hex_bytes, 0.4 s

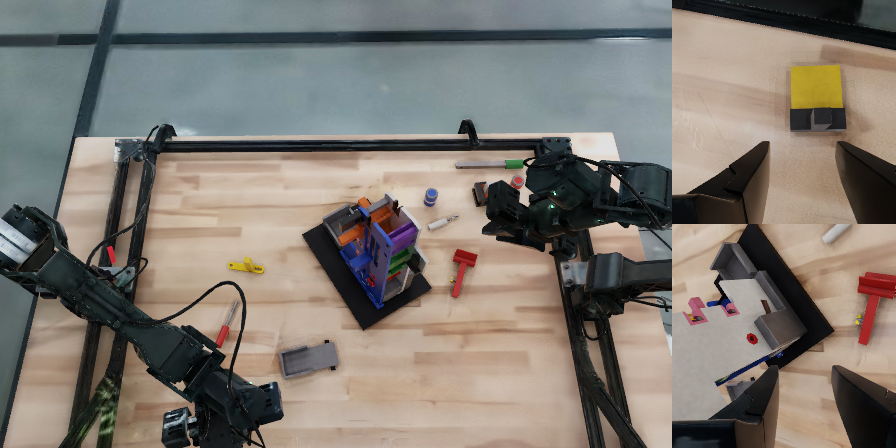R 253 821 372, -57 81 14, 80 59 -16, 28. L -175 966 64, 18 86 -48, -96 6 -26, 34. Camera 1041, -1 90 43, 100 1 0

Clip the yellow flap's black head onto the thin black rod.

800800800800800800A5980B8607F278A7CE7BF917
